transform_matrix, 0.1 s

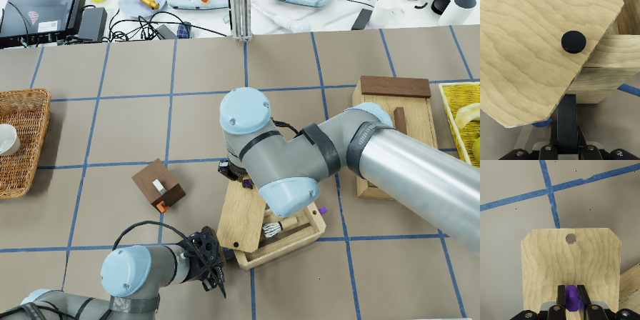R 429 -1 125, 0 0 -100, -23 -97 0, 15. L 271 78 22, 16 -42 -89, -94 -35 0, 17. Camera 174 -3 817, 41 3 -91, -3 -100 -4
right matrix: 0.973 -0.232 -0.003 0.429 -0.232 -0.973 0.000 -0.001 -0.002 0.001 -1.000 0.125; gripper: 0.015
left matrix: 0.309 -0.938 0.158 0.271 -0.837 -0.347 -0.423 0.078 0.451 -0.002 -0.892 0.022; gripper: 0.017

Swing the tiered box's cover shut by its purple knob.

right matrix: 0.932 -0.362 -0.002 0.423 -0.362 -0.932 0.000 -0.020 -0.002 0.001 -1.000 0.127; gripper: 0.000
left matrix: 0.308 -0.938 0.158 0.271 -0.837 -0.346 -0.423 0.078 0.451 -0.002 -0.892 0.022; gripper: 0.000
